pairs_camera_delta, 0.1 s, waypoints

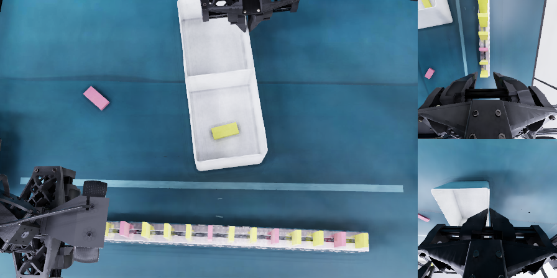R 66 -198 816, 2 27 96, 99 -11 1, 2. L -189 132 692, 30 27 91, -5 96 -27, 42. Camera 798, -1 -27 -96

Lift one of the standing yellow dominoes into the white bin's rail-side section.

R: position x=+1 y=+1 z=+3 rotation rx=-0.3 ry=+0.6 rz=+0.0 grip=-2 | L: position x=+1 y=-2 z=+2 rotation rx=+0.1 ry=-0.4 rz=-0.2 grip=+1
